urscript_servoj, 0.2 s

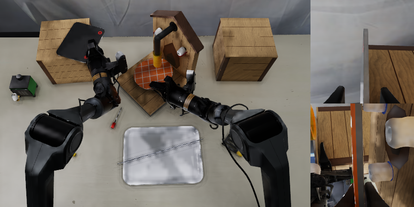R joints 22 133 -66 -41 -57 112, 453 13 90, 56 81 -19, -11 -16 -98, 5. L joints -22 128 -72 -47 -60 116, 566 218 160, 95 31 -2, -2 -2 -100, 28. Camera 4 6 852, 45 0 -89, 0 -100 -1
servoj([0.3895, 2.3129, -1.1444, -0.7112, -0.9924, 1.9475]) # right
rq_move(242) # right
servoj([-0.3816, 2.2364, -1.2582, -0.8224, -1.0459, 2.0161]) # left
rq_move(182) # left

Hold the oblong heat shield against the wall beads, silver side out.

servoj([0.3907, 2.3183, -1.1431, -0.6998, -0.9917, 1.9461]) # right
rq_move(209) # right
servoj([-0.3719, 2.2443, -1.2795, -0.8027, -1.0219, 2.0211]) # left
rq_move(178) # left
